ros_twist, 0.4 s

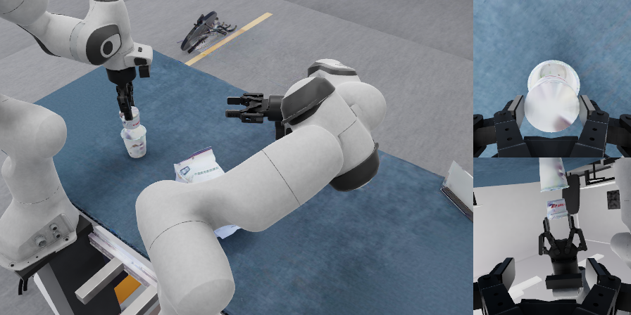R 516 65 170, -58 81 -1, -80 -57 16, 68. L 335 287 166, 1 -1 -100, -73 -69 0, 52. Camera -296 -593 963, 57 45 -69, 62 -79 0

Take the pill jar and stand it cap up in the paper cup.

right_twist: {linear: {x: 0.000, y: 0.000, z: 0.000}, angular: {x: 0.00, y: 0.00, z: 0.00}}
right_gripper: {position: 0.068}
left_twist: {linear: {x: -0.002, y: -0.002, z: -0.020}, angular: {x: 0.01, y: 0.00, z: 0.00}}
left_gripper: {position: 0.012}
